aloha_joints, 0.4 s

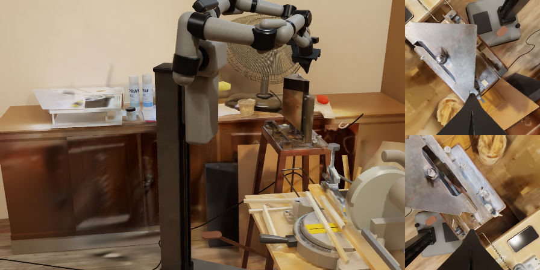R joints -83 -3 -58 -88 78 73 -3, 401 238 447, 7 43 -90, 99 -17 -1, 0. L joints -102 87 -96 -84 33 -32 -91, 330 378 457, -11 -39 -92, -97 26 0, 0. Torso joints 720. Base. Camera 639 -1746 879, -31 89 -34, 94 33 0
[-1.776, 1.526, -1.669, -1.463, 0.567, -0.554, -1.596, 0.00, -1.441, -0.051, -1.006, -1.533, 1.364, 1.268, -0.059, 0.00, 0.720, 0.000, 0.000, 0.000]

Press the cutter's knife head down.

[-1.749, 1.514, -1.670, -1.448, 0.558, -0.573, -1.567, 0.00, -1.497, -0.097, -1.042, -1.458, 1.404, 1.248, -0.059, 0.00, 0.720, 0.000, 0.000, 0.000]
